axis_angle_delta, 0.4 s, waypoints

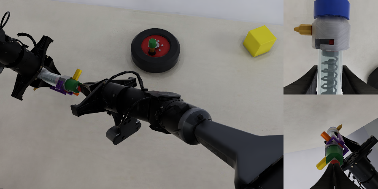R 312 107 167, 39 79 -48, -72 58 37, 0. L 368 227 98, 18 -34 -92, 92 -28 28, 30. Camera 10 -61 722, 48 7 -87, 14 -99 0

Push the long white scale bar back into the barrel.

right position: 0.4 1.1 -0.7; rotation: 0.41 -0.26 0.87 0.1
left position: 0.0 0.0 0.0; rotation: -0.32 0.28 0.91 0.3; gripper: 0.0
